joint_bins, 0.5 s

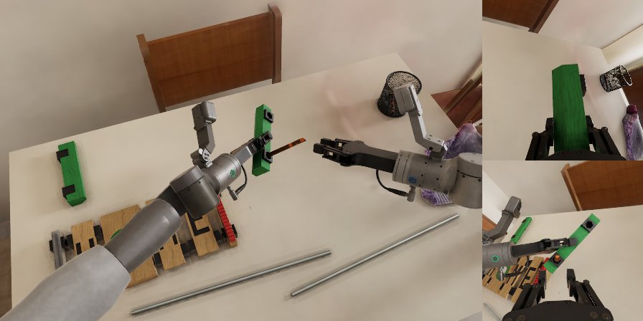R joints 72 91 -103 -109 103 -1 23, 451 -265 211, 71 64 -29, 46 -74 -50, 27. L joints -61 10 83 -67 -118 5 17, 567 -182 116, 56 -71 -43, -28 -65 71, 40. Camera 121 20 811, 50 -18 -85, -33 -94 0

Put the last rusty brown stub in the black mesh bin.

126 113 126 133 130 122 120 96 128 128 128 128 128 128 128 0
